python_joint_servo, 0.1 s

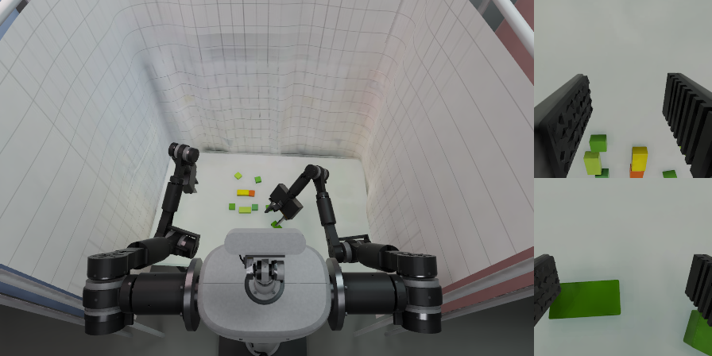R joints -67 99 84 -74 35 115 -105, 421 -43 64, -40 54 -74, 81 58 -1, 73. L joints -118 -100 106 -95 -4 122 -111, 548 313 116, 1 -9 -100, 100 0 1, 41. Camera -172 7 1357, 53 -2 -85, 0 -100 2
right.servo_j([-1.167, 1.728, 1.461, -1.293, 0.612, 1.999, -1.824])
right.gripper.move(0.073)
left.servo_j([-2.054, -1.753, 1.858, -1.658, -0.067, 2.134, -1.946])
left.gripper.move(0.041)

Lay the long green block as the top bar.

right.servo_j([-1.220, 1.726, 1.518, -1.346, 0.603, 2.080, -1.919])
